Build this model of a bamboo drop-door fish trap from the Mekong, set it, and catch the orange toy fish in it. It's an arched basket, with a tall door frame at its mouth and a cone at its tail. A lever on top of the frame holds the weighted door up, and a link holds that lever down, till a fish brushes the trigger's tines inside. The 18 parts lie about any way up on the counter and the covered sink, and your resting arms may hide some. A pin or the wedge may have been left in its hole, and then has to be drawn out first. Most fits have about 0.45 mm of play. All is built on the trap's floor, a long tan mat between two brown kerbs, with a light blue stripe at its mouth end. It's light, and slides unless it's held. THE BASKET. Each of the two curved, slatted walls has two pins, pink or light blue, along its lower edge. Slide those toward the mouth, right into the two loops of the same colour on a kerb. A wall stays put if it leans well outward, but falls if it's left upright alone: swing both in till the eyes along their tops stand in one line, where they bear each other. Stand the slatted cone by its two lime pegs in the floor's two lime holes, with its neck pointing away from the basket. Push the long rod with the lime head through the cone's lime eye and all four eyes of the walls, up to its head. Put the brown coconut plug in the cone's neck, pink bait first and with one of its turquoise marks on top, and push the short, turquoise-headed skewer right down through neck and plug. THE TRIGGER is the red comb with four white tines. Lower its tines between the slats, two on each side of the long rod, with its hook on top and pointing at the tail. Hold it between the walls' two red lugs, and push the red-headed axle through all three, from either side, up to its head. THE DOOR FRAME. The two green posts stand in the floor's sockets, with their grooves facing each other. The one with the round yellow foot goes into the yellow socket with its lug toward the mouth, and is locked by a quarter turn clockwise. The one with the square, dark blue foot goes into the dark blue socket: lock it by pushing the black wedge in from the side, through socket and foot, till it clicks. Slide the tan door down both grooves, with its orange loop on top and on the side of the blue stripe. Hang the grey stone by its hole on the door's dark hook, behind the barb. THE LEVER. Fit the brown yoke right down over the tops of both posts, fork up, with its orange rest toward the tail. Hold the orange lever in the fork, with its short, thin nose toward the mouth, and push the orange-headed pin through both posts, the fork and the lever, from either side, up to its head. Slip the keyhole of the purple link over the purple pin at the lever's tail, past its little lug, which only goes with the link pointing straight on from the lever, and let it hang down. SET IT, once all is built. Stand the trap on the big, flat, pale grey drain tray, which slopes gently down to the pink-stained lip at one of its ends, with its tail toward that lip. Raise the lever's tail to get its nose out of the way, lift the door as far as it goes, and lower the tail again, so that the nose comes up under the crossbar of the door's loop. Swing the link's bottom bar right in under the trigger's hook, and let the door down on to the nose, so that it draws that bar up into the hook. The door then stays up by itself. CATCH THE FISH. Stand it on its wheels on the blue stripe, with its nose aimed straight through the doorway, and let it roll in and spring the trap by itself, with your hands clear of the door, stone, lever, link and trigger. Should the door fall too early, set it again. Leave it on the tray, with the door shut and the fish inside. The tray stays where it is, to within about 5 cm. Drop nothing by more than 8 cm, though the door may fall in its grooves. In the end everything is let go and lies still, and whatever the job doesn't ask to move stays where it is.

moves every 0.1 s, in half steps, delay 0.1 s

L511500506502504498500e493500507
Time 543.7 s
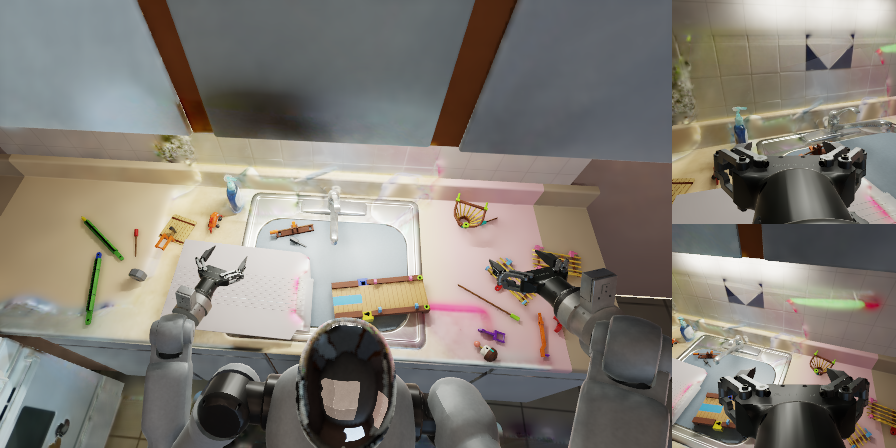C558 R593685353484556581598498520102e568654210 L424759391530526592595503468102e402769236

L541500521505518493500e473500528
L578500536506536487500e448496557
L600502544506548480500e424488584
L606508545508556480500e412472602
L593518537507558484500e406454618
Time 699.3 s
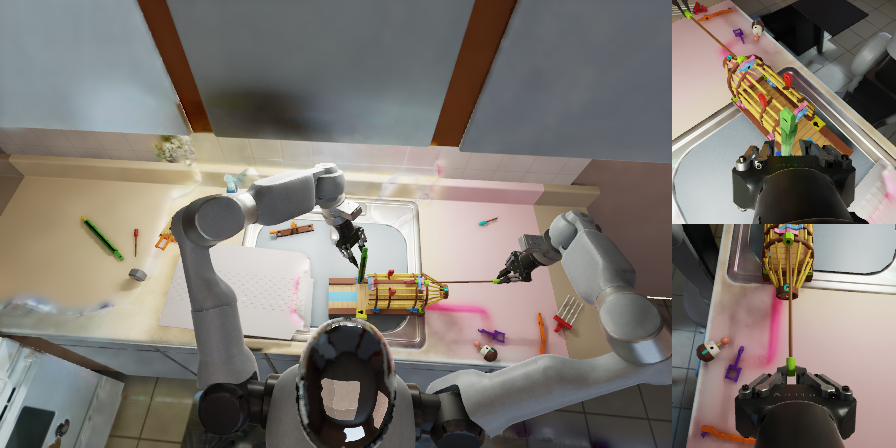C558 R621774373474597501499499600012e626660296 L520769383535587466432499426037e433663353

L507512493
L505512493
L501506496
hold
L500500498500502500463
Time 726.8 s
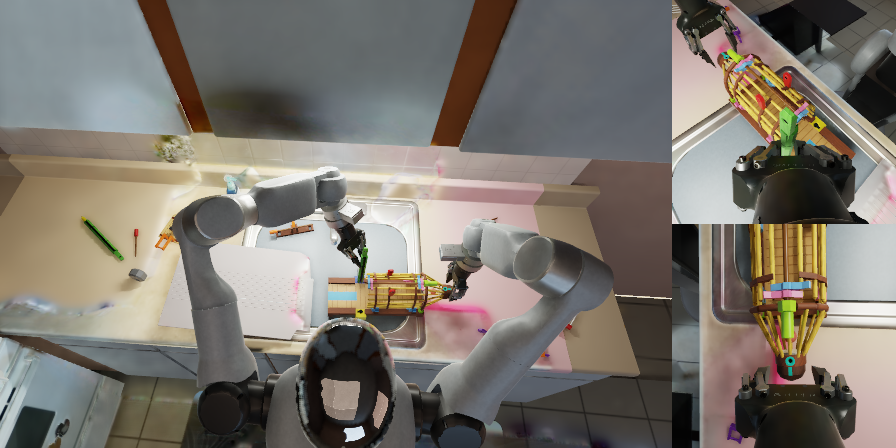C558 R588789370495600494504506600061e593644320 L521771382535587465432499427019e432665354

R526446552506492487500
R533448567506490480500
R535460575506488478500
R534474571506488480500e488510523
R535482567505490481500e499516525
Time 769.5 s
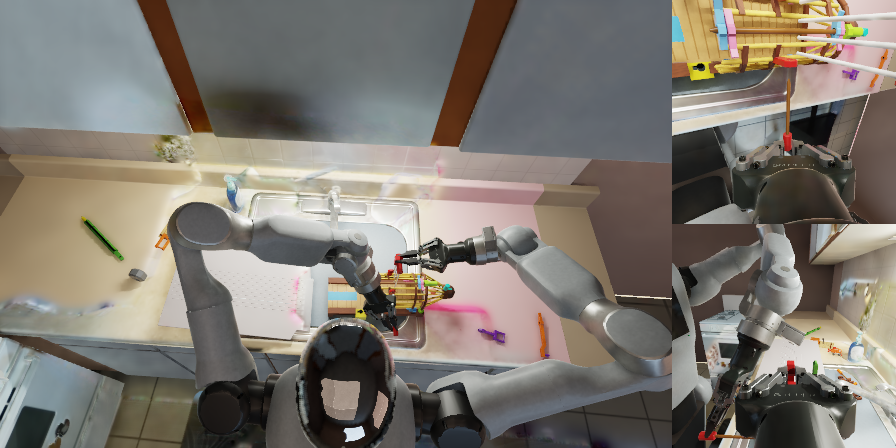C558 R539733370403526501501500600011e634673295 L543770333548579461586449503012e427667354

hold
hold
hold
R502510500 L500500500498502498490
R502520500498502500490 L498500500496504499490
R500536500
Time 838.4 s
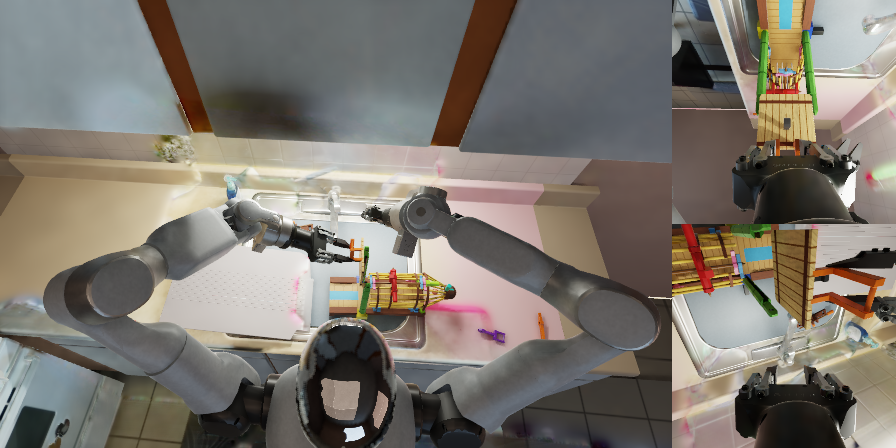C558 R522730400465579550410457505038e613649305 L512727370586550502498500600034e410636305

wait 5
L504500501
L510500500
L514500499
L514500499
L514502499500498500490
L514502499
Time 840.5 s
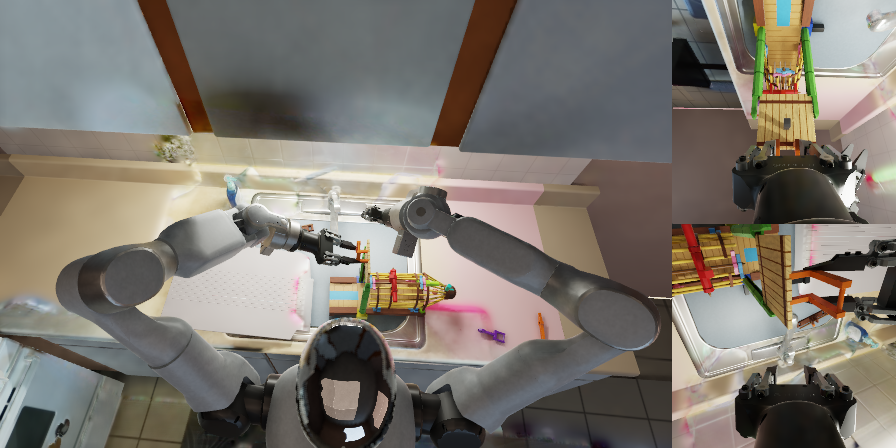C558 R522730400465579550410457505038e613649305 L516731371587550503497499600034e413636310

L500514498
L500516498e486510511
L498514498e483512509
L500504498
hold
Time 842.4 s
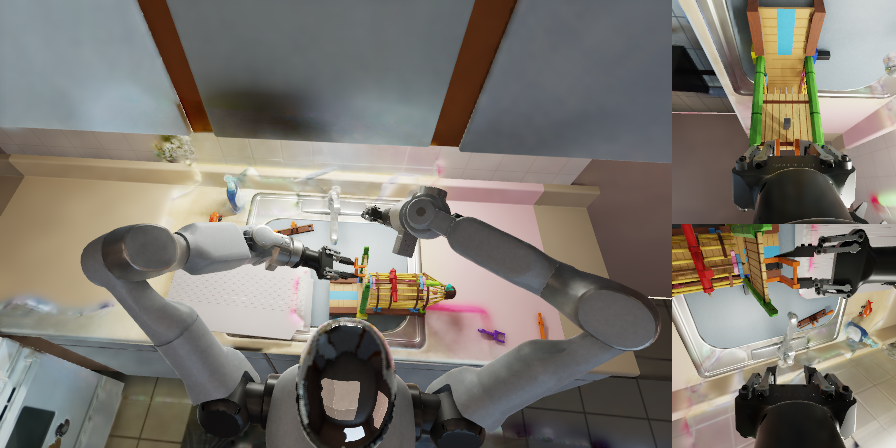C558 R522730400465579550410457505038e613649305 L516755371586550503498499600034e410647327

L500558502
L500552500
L498534500e475538521
L498528500e466542513
L500528502
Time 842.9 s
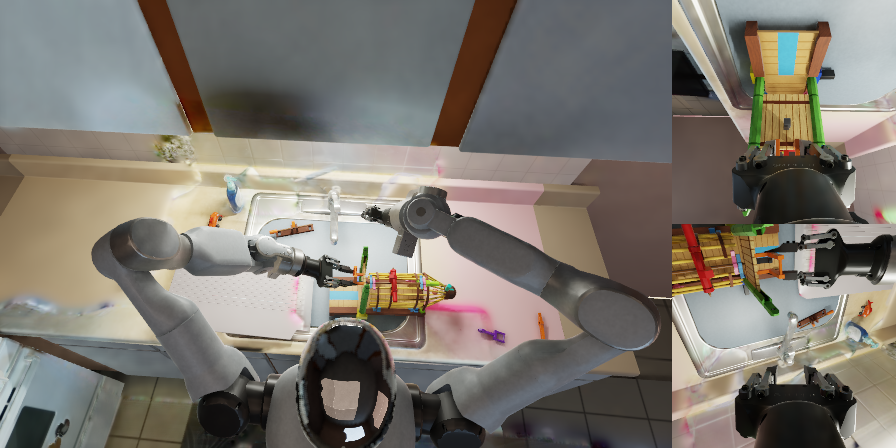C558 R522730400465579550410457505038e613649305 L516767370586550503498499600034e406657335

L500528502
L500522502e480530510
L500514502e472530503
L500510502
L500512502
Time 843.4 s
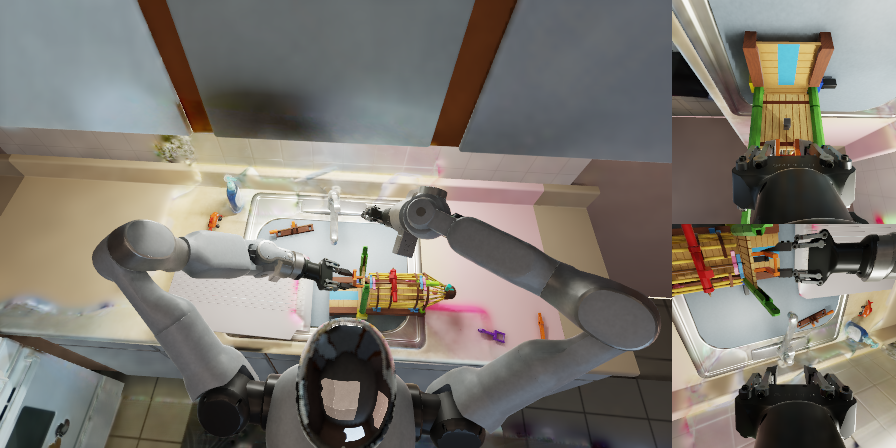C558 R522730400465579550410457505038e613649305 L516772370586550503497499600034e401665338

L500514502
L500514502e482526503
L500514500e478528502
L498506502
hold
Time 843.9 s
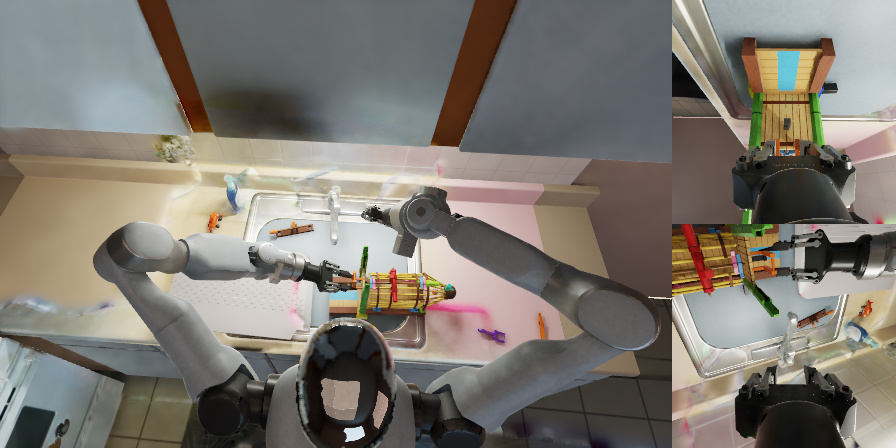C558 R522730400465579550410457505038e613649305 L516776370587550503497499600034e398669339

hold
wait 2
L500500500500500500519
L500500500500500500519
L500500500500500500517
L500500500500500500506
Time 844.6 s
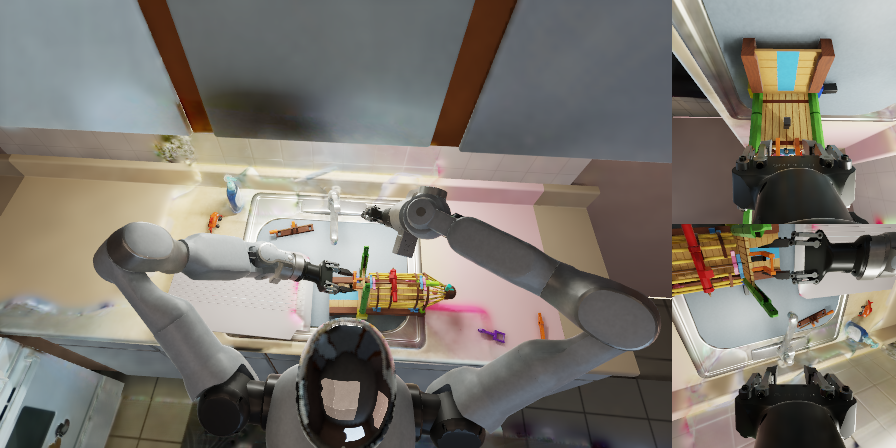C558 R522730400465579550410457505038e613649305 L516776371587550503497499600048e398669339

hold
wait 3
L486492501
L473484499
L451480501498496502500
L437480500497494505500
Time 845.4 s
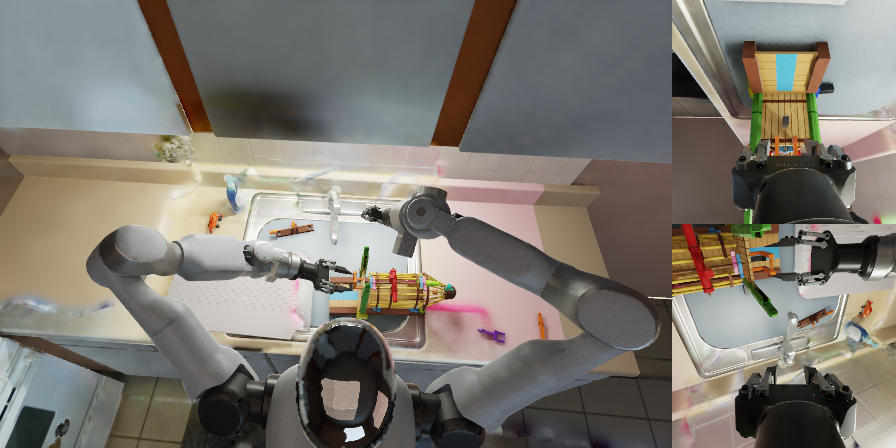C558 R522730400465579550410457505038e613649305 L512773371586550503497499600051e395668336

L455486500498494502500
L454492503497492505500
L439494501495488507500
L432492507496486509500
L431496503496486509500
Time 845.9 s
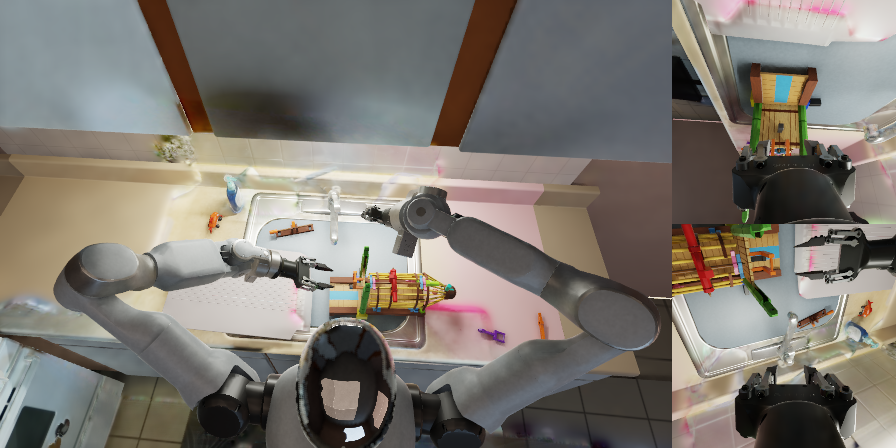C558 R522730400465579550410457505038e613649305 L497771372583555508489502599051e387665323

L430498505494484509500
L428500506494482509500
L454498503497488507500
L453500501495488507514e506474468
L438502504494484509514e509468464
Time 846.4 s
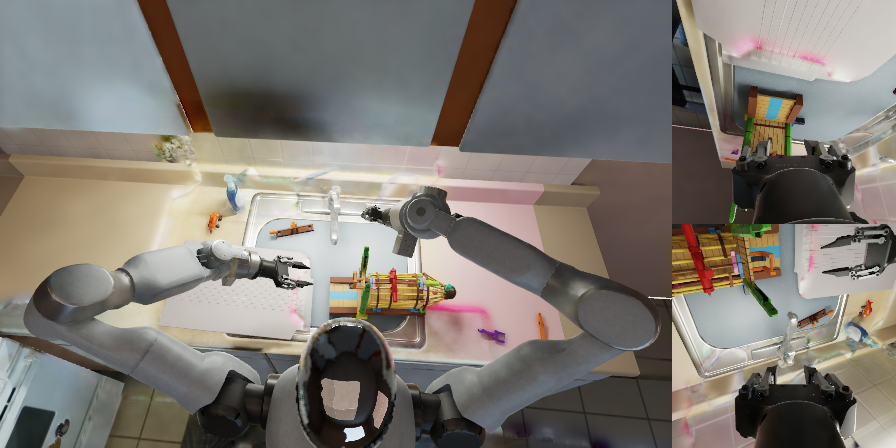C558 R522730400465579550410457505038e613649305 L481770374577562516476504597053e383661309

L424502508494482511510
L452500503495490507500
L452500503495488507500
L436502506496484509500
L426502508496482511500
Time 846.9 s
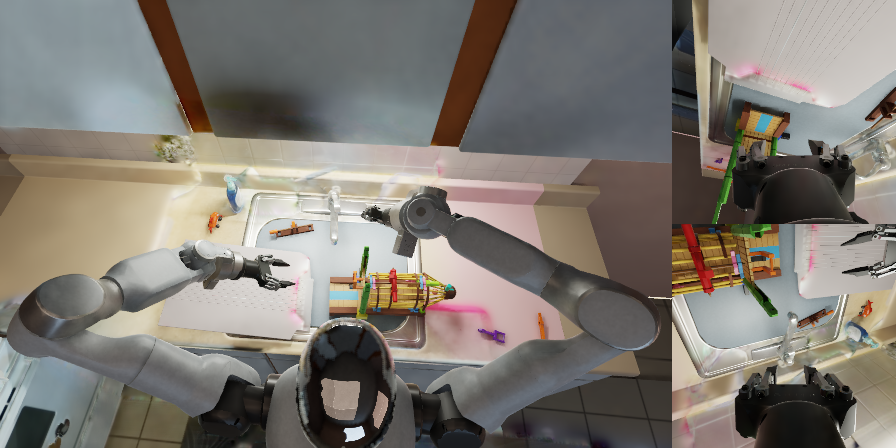C558 R522730400465579550410457505038e613649305 L464771375569569523462507592064e385654301

L450500505495488507500
L450500505495488507500
L434502506496486509500
L422502509494482511500e525470481
L449500508496488509500e521478492
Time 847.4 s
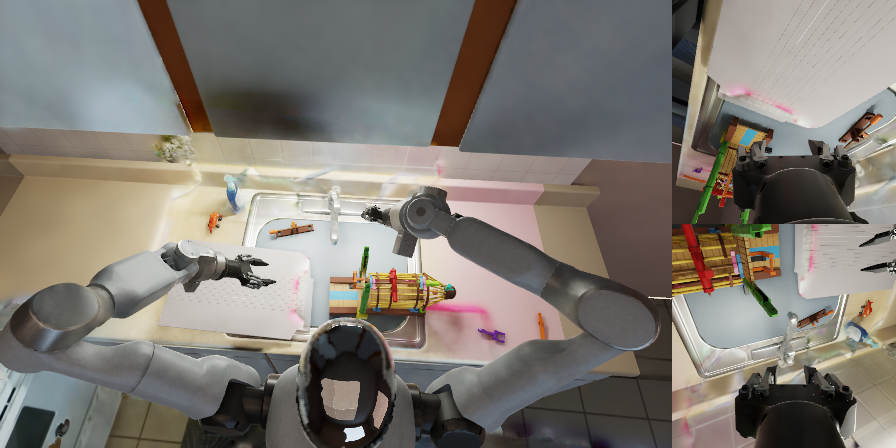C558 R522730400465579550410457505038e613649305 L451771376561574528452507587064e387650295

L450502505497490507500
L438506504495486507500
L422506509494482509500
L448502506497490505500
L448504506497490505500
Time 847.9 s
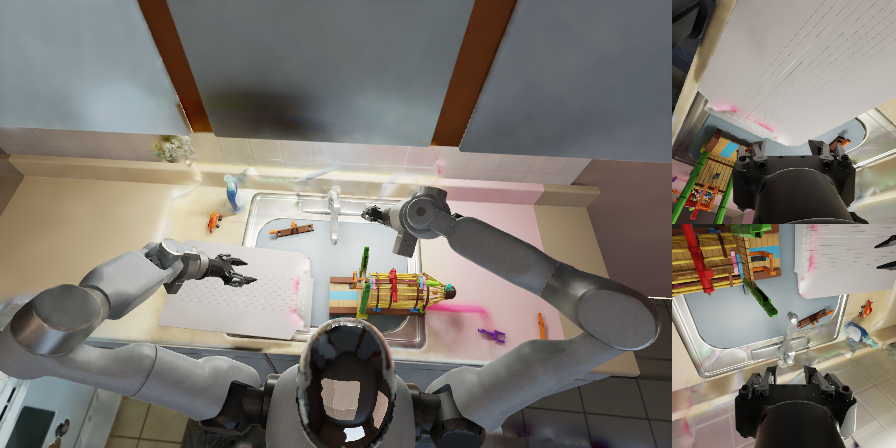C558 R522730400465579550410457505038e613649305 L436773378552579531441508581064e391646293

L436508504495488505500
L424510506493486505500
L446506506497490505500
L446506506497490505500e508494509
L436510504494488503500e509496513
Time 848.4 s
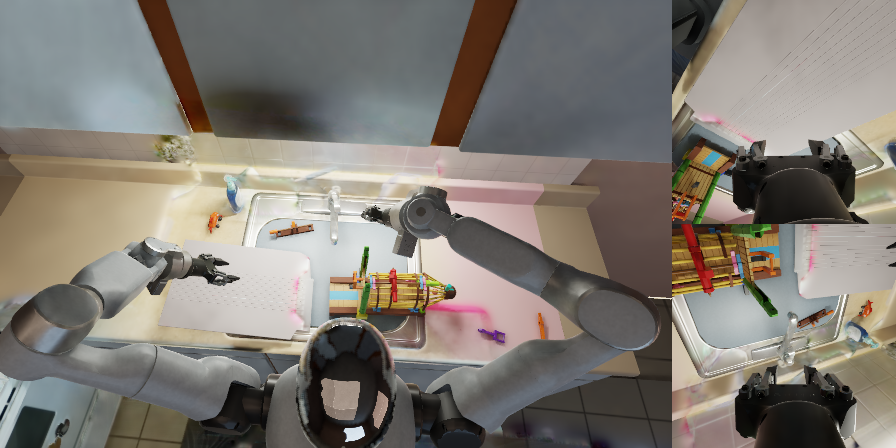C558 R522730400465579550410457505038e613649305 L421775379546583532433509574064e391645293

L422512505493486505500
L446508504497490505500
L448506504497490505500
L438510504494488503500
L422512507493486505500
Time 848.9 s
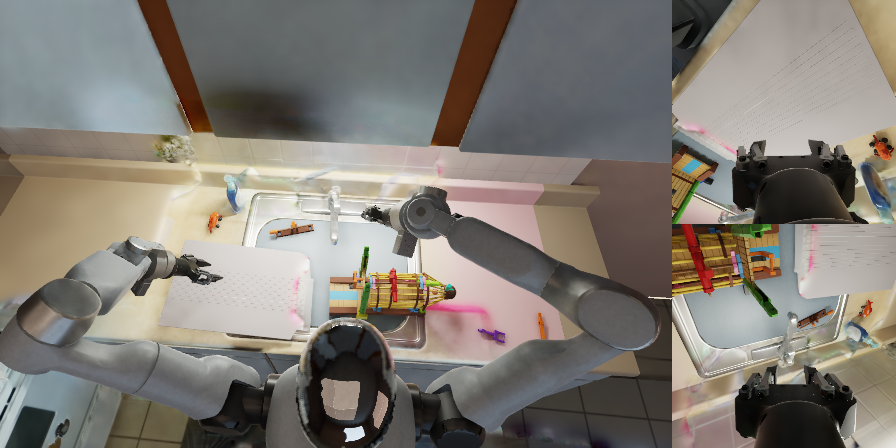C558 R522730400465579550410457505038e613649305 L405777379540586532426510567064e392645295

L446508504495490505500
L448506504497490505500
L438510504494488503500
L422512505493486505500
L446506504497490505500
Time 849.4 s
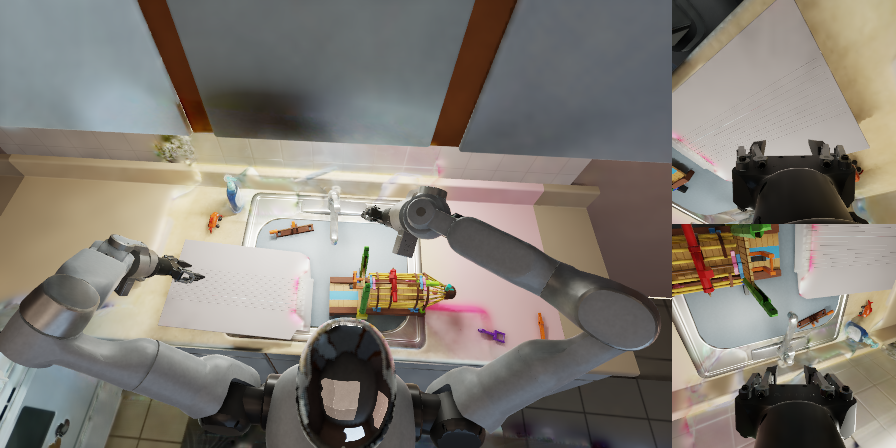C558 R522730400465579550410457505038e613649305 L392779380534589531420510559064e391647298

L448506504496490503500
L438510504494488503500e499508525
L420512505493486505500e499510529
L445506502495490505500
L446506504497490505500
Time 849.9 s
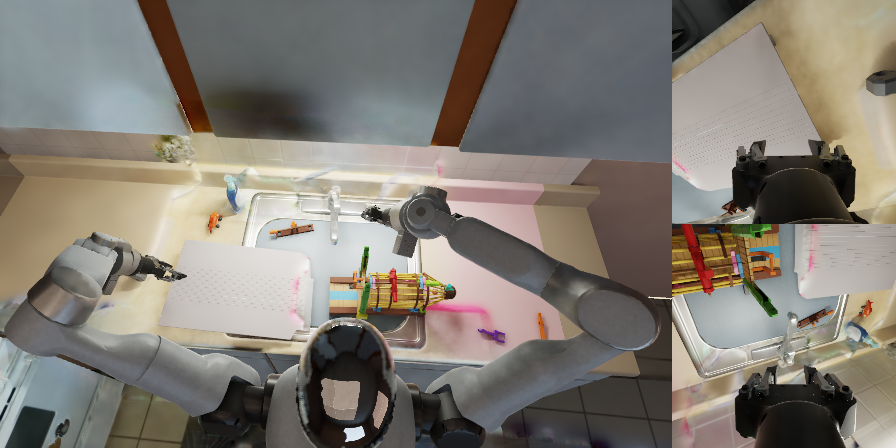C558 R522730400465579550410457505038e613649305 L377782381528591530415510551064e389650302

L436510504495488505500
L422512505493486505500
L446506504497490505500
L446506506497490505500
L436508504495488505500
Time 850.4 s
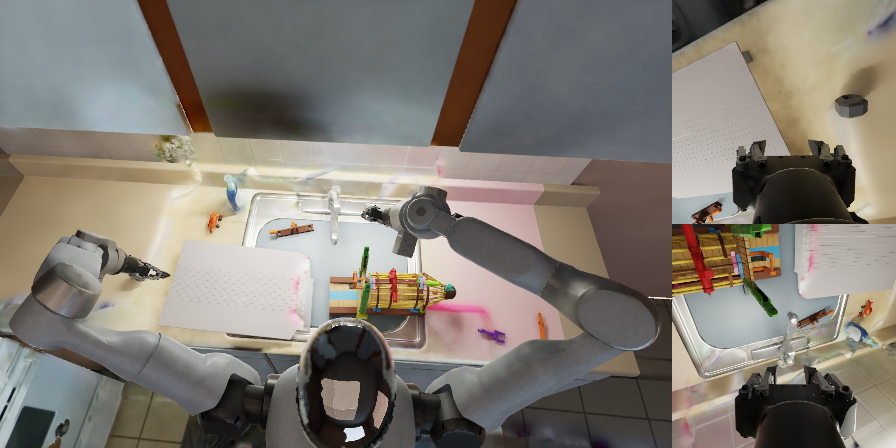C558 R522730400465579550410457505038e613649305 L363784382522593528410509542064e387653306

L423510504493486505500
L448504506497492505500
L449504508497492505500
L446506504494490503500e495520527
L442508505496490503500e495522527
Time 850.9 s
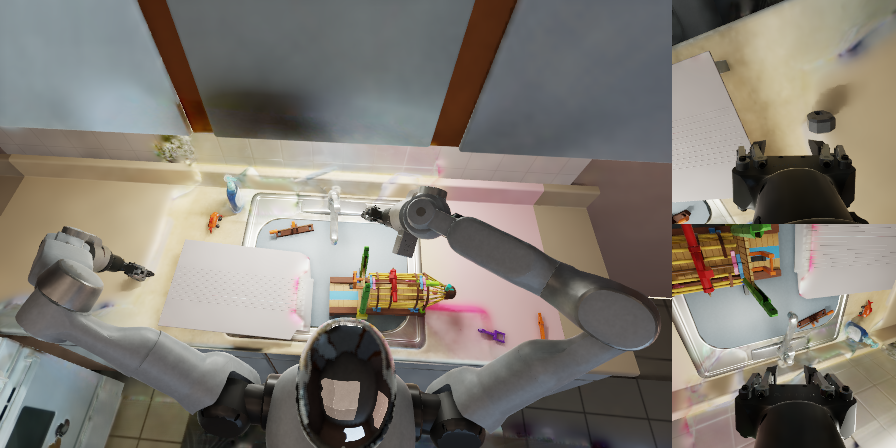C558 R522730400465579550410457505038e613649305 L349786382517595525406508533064e385658310

L452504505497492505500
L470502504498494502500
L478500504498496502500
L478504500
L480502502498496502500
